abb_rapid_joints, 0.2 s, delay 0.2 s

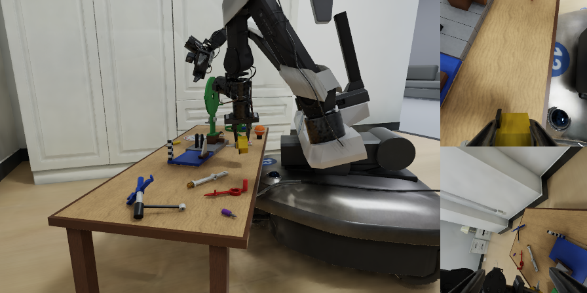R joints 28 115 -98 20 49 19, 395 -3 607, -2 92 -40, 35 -37 -86, 66. L joints -40 109 -36 -5 0 40, 201 141 390, -1 -23 -97, -97 -23 6, 30. Camera 76 1048 600, 21 -95 -25, -98 -21 0
T_ROB_R: MoveAbsJ [27.6,115.0,-98.3,20.0,48.8,19.2], vmax, fine, tool0;
T_ROB_R: g_MoveTo 66.4;
T_ROB_L: MoveAbsJ [-39.6,108.8,-36.1,-4.7,0.2,40.1], vmax, fine, tool0;
T_ROB_L: g_MoveTo 29.9;

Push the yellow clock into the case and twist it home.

T_ROB_R: g_MoveTo 67.1;
T_ROB_L: MoveAbsJ [-35.5,107.7,-40.7,-1.8,-7.9,26.9], vmax, fine, tool0;
T_ROB_L: g_MoveTo 0.0;
